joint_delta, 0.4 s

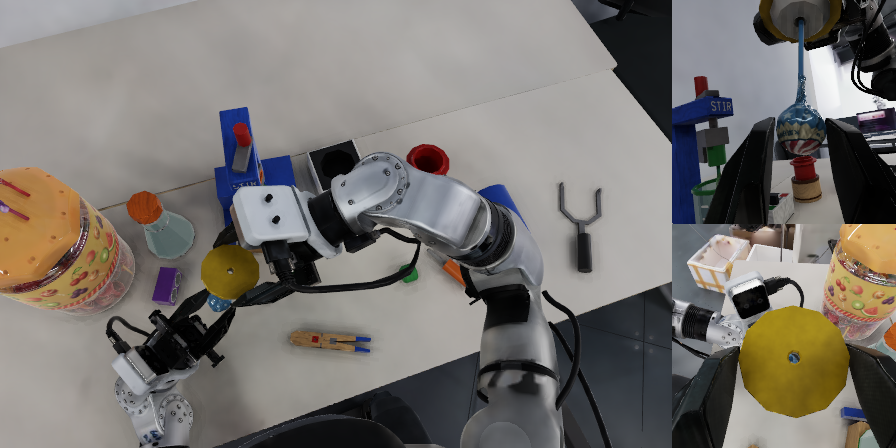R joints -78 -43 16 -17 56 70 48, 252 30 251, 2 90 -43, 100 0 3, 58. L joints -18 19 -8 14 -50 -37 -74, 254 64 166, 22 -77 61, -90 -39 -17, 26. Camera 90 -20 680, 37 -14 -92, -35 -94 0

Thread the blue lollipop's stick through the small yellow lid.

R517504506490493489496485 L500500500500500500500488
